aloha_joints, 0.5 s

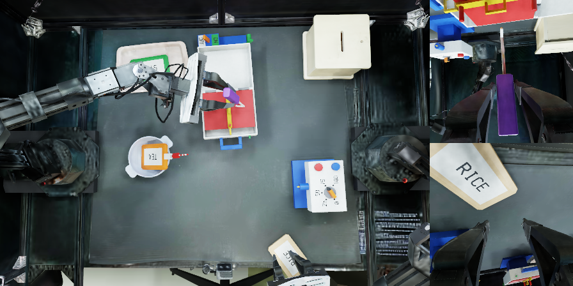R joints 53 24 4 -24 75 -34, -267 -160 69, 38 18 -91, -14 98 14, 39. L joints 29 3 23 110 -33 88, 143 -17 219, -11 -84 -54, 99 -12 -1, 20. Camera -9 5 871, 7 2 -100, -1 -100 -2
[0.504, 0.058, 0.397, 1.919, -0.573, 1.533, 0.32, 0.919, 0.425, 0.063, -0.411, 1.300, -0.594, 0.62]

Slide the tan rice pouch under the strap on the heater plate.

[0.504, 0.058, 0.397, 1.919, -0.573, 1.533, 0.00, 1.201, 0.699, -0.121, -0.853, 1.642, 0.333, 0.63]
